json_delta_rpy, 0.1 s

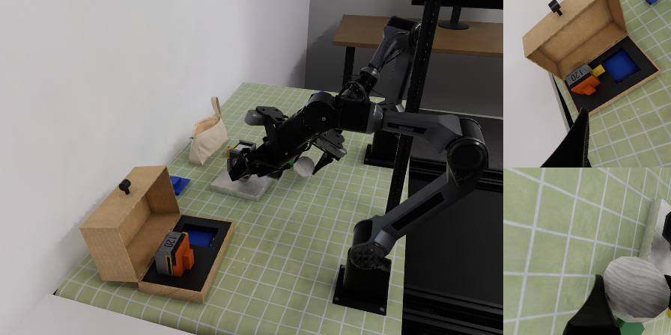R 209 -67 69, 45 34 -83, 85 13 51, 58. L 259 307 253, 71 -2 -70, -36 -87 -34, 81. Camera 0 1059 745, 27 -81 -52, -95 -32 0

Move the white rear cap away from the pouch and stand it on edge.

{"right": {"position": {"x": -6.1, "y": 3.0, "z": -0.4}, "rotation": {"roll": -2.8, "pitch": -1.6, "yaw": 2.3}, "grip": 0.17}}
